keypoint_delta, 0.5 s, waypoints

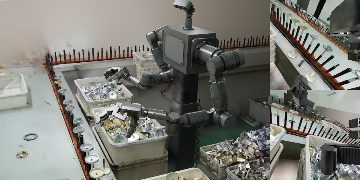R -176 717 2179, -88 35 -33, 24 -28 -93, 124, tips -60 -28 152, -103 -170 146, -79 -190 142, -6 -90 64. L -86 742 1454, -27 83 -49, -90 -39 -17, 129, tips -62 47 147, -94 191 126, -73 218 120, -11 105 32. Camera 986, 0 34 94, 100 0 0

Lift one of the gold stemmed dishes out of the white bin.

R501503500 L484493500553559502533505619t500500500i500500500m500500500r500500500
